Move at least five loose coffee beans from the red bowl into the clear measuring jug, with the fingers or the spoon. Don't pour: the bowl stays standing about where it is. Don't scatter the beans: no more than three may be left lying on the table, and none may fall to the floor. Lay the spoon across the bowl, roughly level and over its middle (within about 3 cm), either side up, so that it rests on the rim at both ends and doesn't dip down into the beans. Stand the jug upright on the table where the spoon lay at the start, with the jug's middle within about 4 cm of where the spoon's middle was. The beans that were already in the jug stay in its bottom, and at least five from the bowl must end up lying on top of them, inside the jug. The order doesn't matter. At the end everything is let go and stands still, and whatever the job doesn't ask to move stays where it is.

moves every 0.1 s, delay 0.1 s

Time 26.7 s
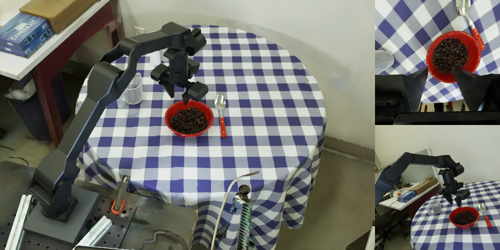C548 R494704457499600500579501439050

R517528487498507501500
R507523495499504501500
R500512500
R500504500
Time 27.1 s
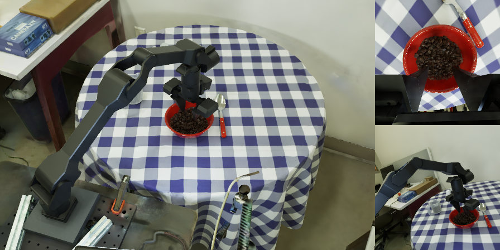C548 R498713454498600498575500434050

hold
hold
R499510500
R499519500
R499524500
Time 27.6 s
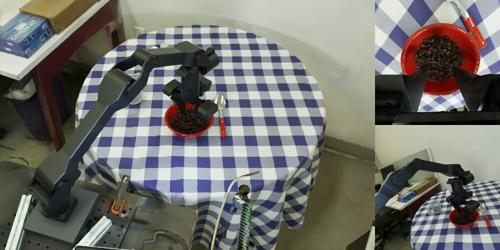C548 R498717454498600498575500434050

R500524499
R500519499
R499515500
R500508500500500500460
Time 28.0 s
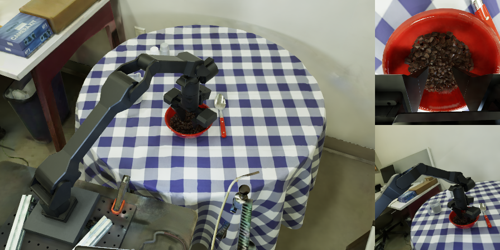C548 R498724454498600498575500434050

R500503500500500500460
R499503499499500500465
R498503500499500500486
R499502500
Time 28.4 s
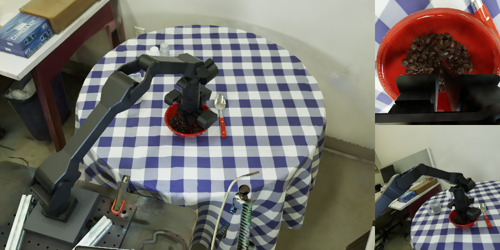C548 R498724454499600498575499434004

hold
hold
hold
hold
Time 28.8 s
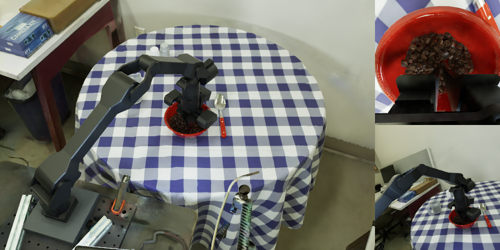C548 R498725454499600498575499434004

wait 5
R499489500500498500497
R500478500501496500497
R499460501501493500497
R499448502501491499497
R485448511502490498497
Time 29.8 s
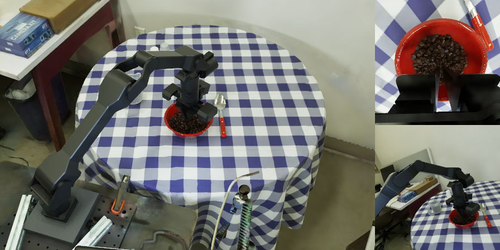C548 R497712454498600498580500440004

R469454518501489499497
R456471527502489499497
R450484529502489499497
R447496530501489499497
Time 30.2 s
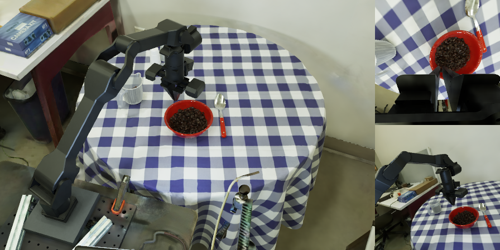C548 R481700464499600500589501454004

R446498531501489499497
R447499531502490499497
R448499531502490499497
R453499528501491499497
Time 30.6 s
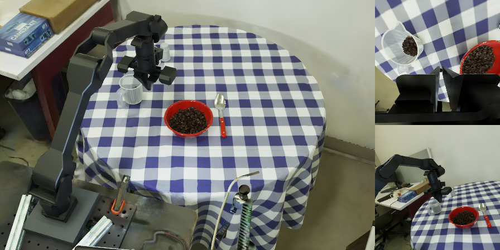C548 R459700476500600502595501468004

R458499526501491499497
R471498518502494499497
R481499512501496499497
R493499506
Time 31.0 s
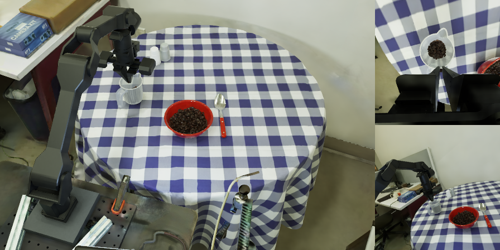C548 R445700483500600503597501477004

R499497503
R502498500
R502498500
R501498501
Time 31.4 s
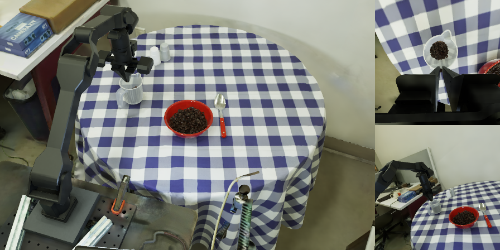C548 R445700483500600502597500478004

R502498501
R501498500
R500500500
hold
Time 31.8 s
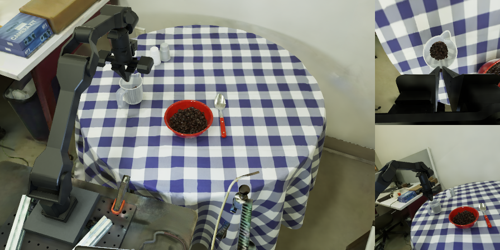C548 R445700483500600502597500478004

hold
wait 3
R502506509504500499497
R504512518507500499497
R505520519506500499497
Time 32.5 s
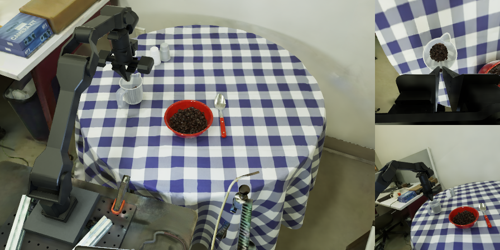C548 R446702487502600507597500478004

R504525515504500499497
R502523508501500500497
R500521502
R500511500499500500514
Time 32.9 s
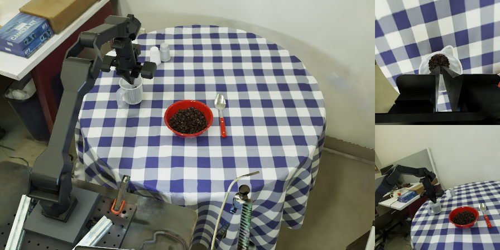C548 R447711490502600509597500477004

R500504500499500500514
R500500501500500500513
hold
hold
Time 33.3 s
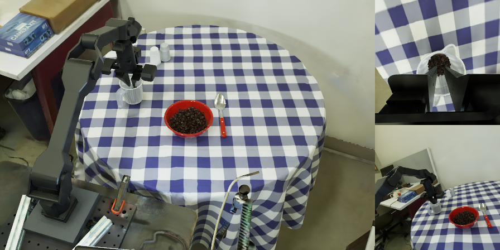C548 R447713491502600509597500477017

hold
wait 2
R500488500501500500500
R500475500503500499500
R508460496505500499500
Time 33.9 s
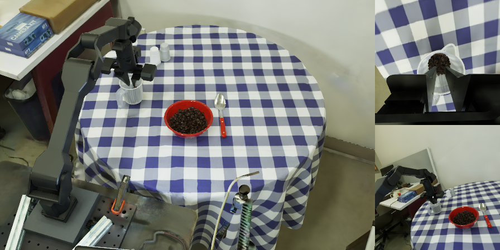C548 R447708491502599511597500477017

R516454491507499498500
R535471477506498499500
R549490468506497500500
R556503462505497500500
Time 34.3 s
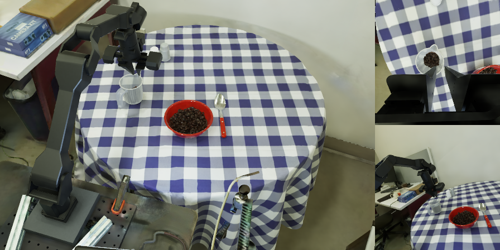C548 R459696483503598519598501479017

R556504463505496500500
R554504464505496500506
R555504464505496500506
R556503463505496499505
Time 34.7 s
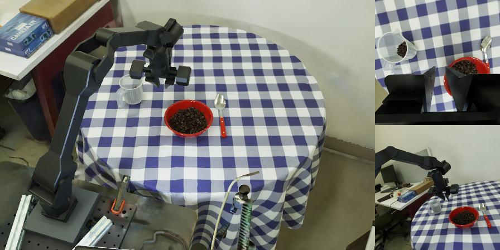C548 R482698469502596526599503484024

R556503464505496500500
R555503464505496500500
R555503464505496500500
R555504464505496499500
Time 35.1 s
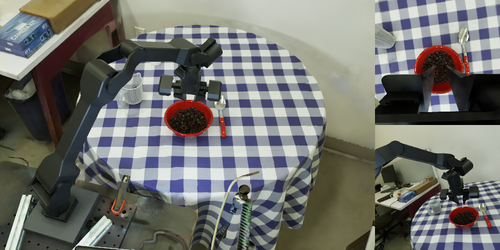C548 R504699454500594533599504489024

R555505466505496499500
R550512472505497500505
R544518478503498500505
R526520492
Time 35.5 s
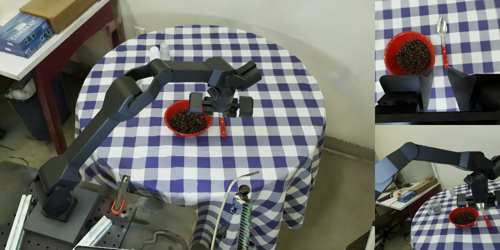C548 R525704443498592539600505493029

R511519502
R502511505
R501504502
hold
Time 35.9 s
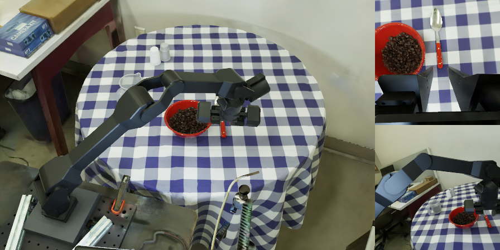C548 R527709443498592539600505494029

hold
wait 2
R500509506
R500519510
R499528514
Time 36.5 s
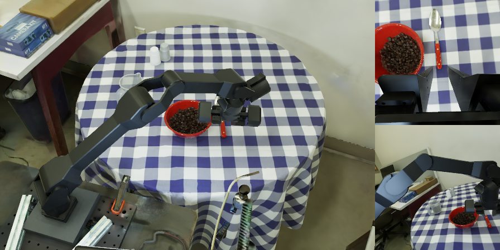C548 R527712445498592540600505494029

R499530515500501500500
R501526512
R501521510
R500516507
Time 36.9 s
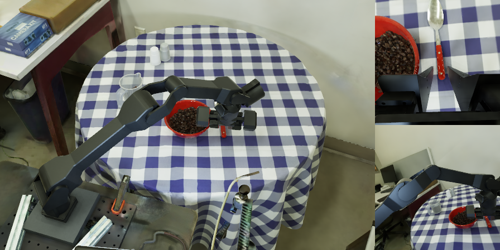C548 R527723450498592539600505493029

R501513505
R501509503500500500491
R500505501500500500491
R500502500500500500481
